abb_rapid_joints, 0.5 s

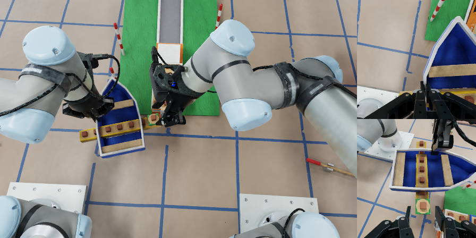R joints 110 -102 120 -111 -60 -85, 284 16 243, -14 49 -86, 96 27 0, 48. L joints -101 -65 -126 -79 90 -23, 278 187 216, 0 0 -100, 20 -98 0, 6. Camera -4 -44 900, 39 1 -92, 5 -100 1
T_ROB_R: MoveAbsJ [110.1,-101.6,120.0,-111.2,-60.4,-85.1], vmax, fine, tool0;
T_ROB_R: g_MoveTo 47.7;
T_ROB_L: MoveAbsJ [-100.6,-64.5,-126.4,-78.7,89.8,-22.8], vmax, fine, tool0;
T_ROB_L: g_MoveTo 5.5;

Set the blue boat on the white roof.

T_ROB_R: MoveAbsJ [109.3,-102.5,118.8,-109.1,-60.8,-85.7], vmax, fine, tool0;
T_ROB_R: g_MoveTo 48.0;
T_ROB_L: MoveAbsJ [-101.1,-64.9,-124.8,-79.9,89.8,-23.3], vmax, fine, tool0;
T_ROB_L: g_MoveTo 0.2;
